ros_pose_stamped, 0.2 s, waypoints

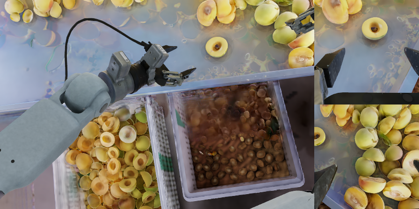R 424 -337 542, 55 14 -82, 24 -97 0, 101. L 484 -49 472, 18 -75 -64, -97 -23 0, 82. Camera 135 -67 1249, 32 17 -93, -39 -88 -29
right_pose: {position: {x: 0.4241, y: -0.3370, z: 0.5415}, orientation: {x: -0.948, y: -0.117, z: -0.295, w: 0.038}}
right_gripper: {position: 0.1014}
left_pose: {position: {x: 0.4839, y: -0.0489, z: 0.4719}, orientation: {x: 0.710, y: -0.563, z: 0.333, w: 0.262}}
left_gripper: {position: 0.0819}

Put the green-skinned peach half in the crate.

left_pose: {position: {x: 0.4888, y: -0.0853, z: 0.4623}, orientation: {x: 0.710, y: -0.561, z: 0.335, w: 0.264}}
left_gripper: {position: 0.0822}
